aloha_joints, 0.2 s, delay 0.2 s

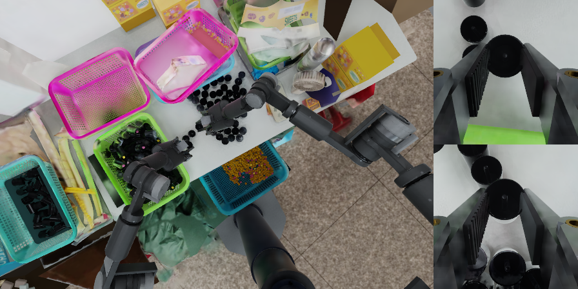R joints -31 88 42 -39 66 67 -55, 641 -11 63, 13 52 -85, 97 -25 0, 25. L joints -138 -90 147 -71 -48 80 27, 592 66 88, 7 -36 -93, -98 -17 0, 25. Camera 513 -21 975, 4 -1 -100, -47 -88 0
[-2.404, -1.578, 2.557, -1.231, -0.842, 1.394, 0.472, 0.33, -0.544, 1.535, 0.728, -0.688, 1.160, 1.168, -0.961, 0.33]

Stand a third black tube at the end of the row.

[-2.404, -1.578, 2.557, -1.231, -0.842, 1.394, 0.472, 0.29, -0.547, 1.544, 0.726, -0.671, 1.159, 1.156, -0.969, 0.28]
